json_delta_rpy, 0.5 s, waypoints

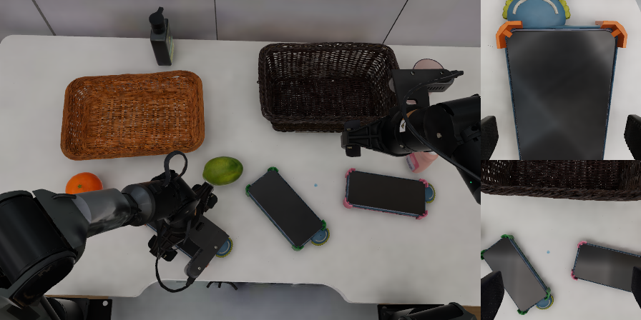R 296 -227 237, 31 13 -94, 12 -99 -9, 99. L 179 102 37, -1 2 -100, -82 57 2, 99. Camera 3 1 907, 35 0 -94, 2 -100 1

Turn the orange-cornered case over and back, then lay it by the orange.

{"right": {"position": {"x": -0.3, "y": 0.0, "z": 0.0}, "grip": 1.00}, "left": {"position": {"x": -0.8, "y": 2.7, "z": -21.8}, "rotation": {"roll": -0.1, "pitch": -0.1, "yaw": -0.4}, "grip": 1.00}}
